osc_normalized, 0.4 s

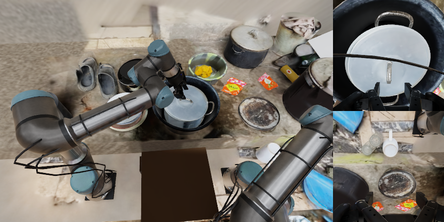R 140 -623 270, 47 -2 -88, 0 100 -2, 87. L 378 -103 222, -1 -43 -90, 95 -28 13, 55. Camera -168 17 906, 54 -2 -84, -4 -100 0

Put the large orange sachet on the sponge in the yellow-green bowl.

[0.000, 0.000, 0.000, 0.000, 0.000, 0.000, -1.00, 0.301, 0.700, 0.430, -0.049, 0.026, 0.554, -0.24]
